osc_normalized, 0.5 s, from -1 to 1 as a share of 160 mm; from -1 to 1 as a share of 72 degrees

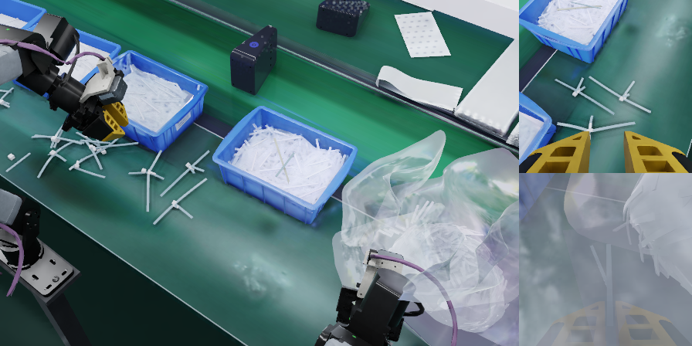R 293 -257 66, 75 28 -60, 34 -94 -2, 3. L 242 260 184, 38 -63 -68, -86 -52 0, 20. Camera -191 -387 932, 51 39 -77, 60 -80 0

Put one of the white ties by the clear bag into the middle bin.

[0.179, 0.326, 0.466, 0.013, 0.002, 0.009, 1.00, 0.000, 0.000, 0.000, 0.000, 0.000, 0.000, 0.58]
